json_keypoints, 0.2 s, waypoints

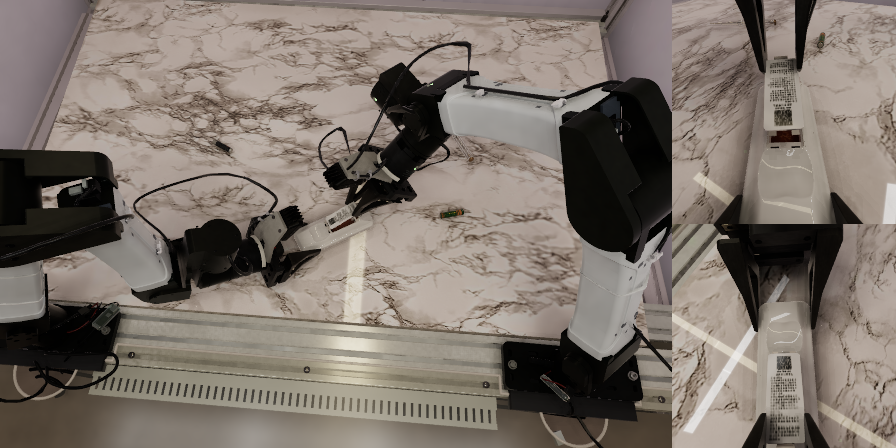R 228 -61 59, -38 56 -74, 87 50 -7, 22. L 180 16 12, 48 -80 -37, -86 -51 0, 51. Camera -104 -57 716, 41 4 -91, 8 -100 0
{"right": {"points": [273.1, -128.3, 147.5, 209.4, -71.4, 60.6, 246.1, -50.3, 57.8]}, "left": {"points": [122.8, 112.0, 56.1, 149.4, -2.1, 11.9, 210.4, 34.3, 11.9]}}

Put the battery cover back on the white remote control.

{"right": {"points": [274.1, -128.2, 143.8, 212.8, -71.0, 56.2, 243.4, -53.1, 53.6]}, "left": {"points": [120.6, 110.0, 56.7, 162.5, 5.2, 13.0, 188.7, 20.2, 12.8]}}
